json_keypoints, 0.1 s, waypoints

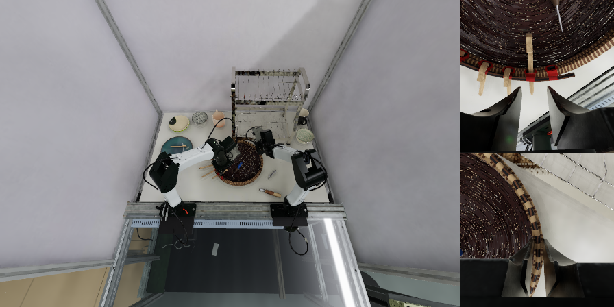R 378 -162 56, 63 27 -73, 44 -90 5, 14. L 207 74 97, 9 -15 -98, -78 -63 2, 35. Camera -190 -4 979, 50 2 -87, 1 -100 -2
{"right": {"points": [302.2, -194.0, 143.4, 370.1, -146.9, 54.8, 385.0, -177.2, 56.6]}, "left": {"points": [196.8, 91.8, 214.7, 186.0, 56.8, 97.2, 228.9, 91.2, 95.8]}}

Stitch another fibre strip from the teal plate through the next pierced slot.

{"right": {"points": [296.4, -195.8, 135.5, 362.7, -157.2, 42.7, 371.4, -175.2, 43.6]}, "left": {"points": [185.5, 108.6, 188.9, 167.4, 84.6, 69.5, 210.6, 119.5, 68.8]}}
